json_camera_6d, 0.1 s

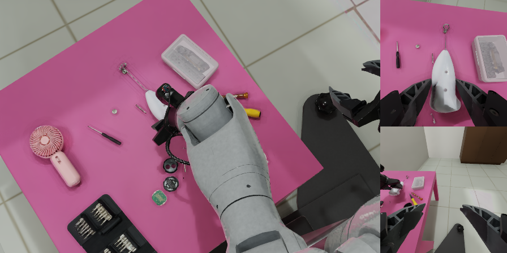R 304 -86 1025, -51 -46 73, 79 -58 19, 79. L -43 -23 1152, -31 -6 95, 71 -68 19, 47. Camera 1133, 0 -27 -96
{"right": {"position": [0.304, -0.086, 1.025], "rotation": [-0.336, -0.676, -0.655, 0.793, -0.578, 0.190], "gripper": 0.079}, "left": {"position": [-0.043, -0.023, 1.152], "rotation": [-0.634, -0.731, -0.253, 0.708, -0.680, 0.190], "gripper": 0.047}}

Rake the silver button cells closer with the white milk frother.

{"right": {"position": [0.304, -0.086, 1.025], "rotation": [-0.336, -0.676, -0.655, 0.793, -0.578, 0.190], "gripper": 0.079}, "left": {"position": [-0.040, -0.019, 1.152], "rotation": [-0.635, -0.732, -0.248, 0.708, -0.680, 0.193], "gripper": 0.004}}
